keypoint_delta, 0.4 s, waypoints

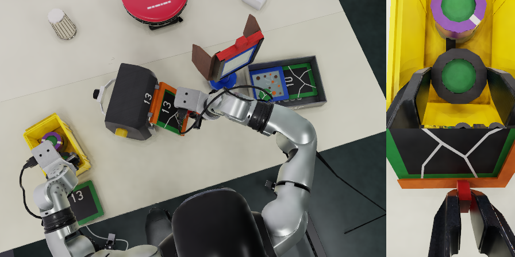R -3 873 254, -48 87 11, 21 -1 98, 10. L -350 908 128, -32 84 43, 81 1 58, 55. Camera 955, 0 97 24, 100 0 0

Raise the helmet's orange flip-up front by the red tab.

R500500500502500510498500490 L499498501506497510487497495
